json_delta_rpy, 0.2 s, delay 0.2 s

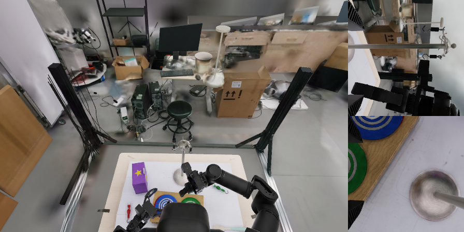R 376 -49 137, 11 17 -98, 46 -88 -10, 85. L 337 88 216, 76 -64 0, -64 -76 0, 94. Camera -75 20 1256, 71 2 -71, 2 -100 -1

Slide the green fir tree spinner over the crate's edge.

{"right": {"position": {"x": -2.4, "y": 2.2, "z": -3.9}, "rotation": {"roll": -2.1, "pitch": 1.7, "yaw": -1.0}, "grip": 1.00}}
